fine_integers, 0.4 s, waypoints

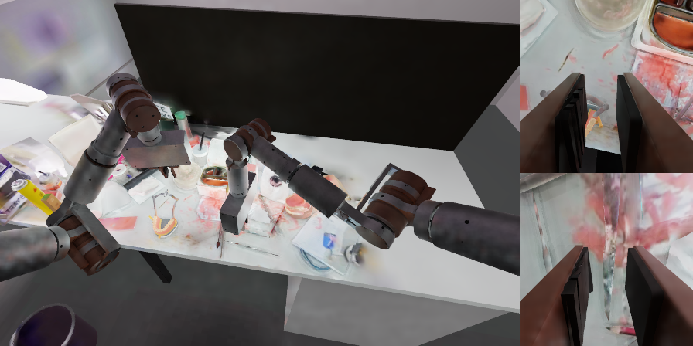R 537 47 44, 0 0 -100, 95 -31 0, 19. L 622 243 168, 21 2 -98, 10 -99 0, 16. Base. Head 0 47. Camera 153 -2 666, 68 0 -73, 0 -100 0
53677,4671,4353,-25351,-18500,58,1927,62246,24258,16755,-31137,-1626,-3284,1558,0,0,0,-3,8201

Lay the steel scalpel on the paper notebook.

53763,4514,2426,-25382,-18427,57,1859,62246,24257,16754,-31128,-1614,-3265,1522,0,6,2,0,8188
